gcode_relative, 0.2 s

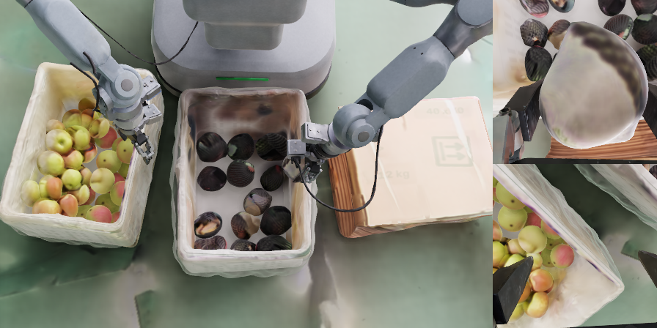R 352 -272 396, 15 -2 -99, 72 69 10, 94. L 385 140 387, 2 -37 -93, -100 -2 -2, 69. Camera 933 -4 1924, -34 1 -94, -2 100 2

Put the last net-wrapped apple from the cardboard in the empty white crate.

T1 G91 G1 X6.8 Y-19.9 Z4.1 A-0.9 B-1.2 C0.4 S93.3
T2 G91 G1 X0.2 Y-30.9 Z-0.9 A-1.0 B-0.1 C0.0 S28.2
